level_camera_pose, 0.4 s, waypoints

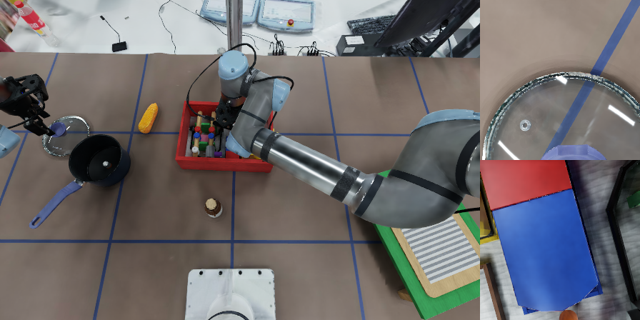R -13 756 432, 0 100 0, -95 0 30, 20. L -655 696 395, 0 100 0, 49 0 -87, 76. Camera 788, 1 93 36, 100 -1 0
R497689358500600500405500530020 L336674349500600500549500413076

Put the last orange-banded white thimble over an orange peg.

R497685358500600500405500530035
